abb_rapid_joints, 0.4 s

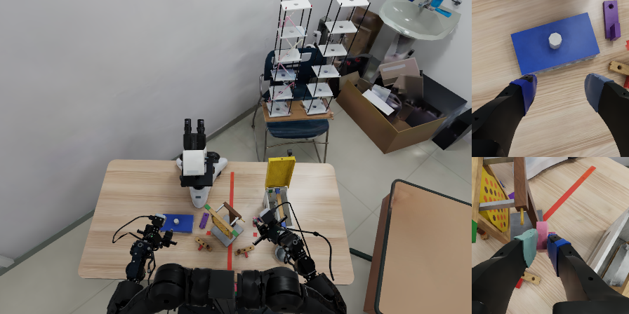R joints -12 50 -6 124 47 11 -33, 276 -104 238, 60 55 -58, 67 -74 -1, 10. L joints 25 -48 -12 105 -45 -11 37, 256 274 146, 62 -18 -77, -28 -96 -1, 45. Camera -104 -26 1325, 52 1 -85, 3 -100 1
T_ROB_R: MoveAbsJ [-11.6,50.4,-6.3,123.7,47.1,11.3,-33.1], vmax, fine, tool0;
T_ROB_R: g_MoveTo 9.9;
T_ROB_L: MoveAbsJ [25.0,-47.8,-12.3,104.8,-44.8,-11.1,37.4], vmax, fine, tool0;
T_ROB_L: g_MoveTo 44.6;

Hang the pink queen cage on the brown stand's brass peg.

T_ROB_R: MoveAbsJ [-13.4,51.7,-7.6,125.1,45.9,15.7,-31.3], vmax, fine, tool0;
T_ROB_R: g_MoveTo 0.0;
T_ROB_L: g_MoveTo 43.9;
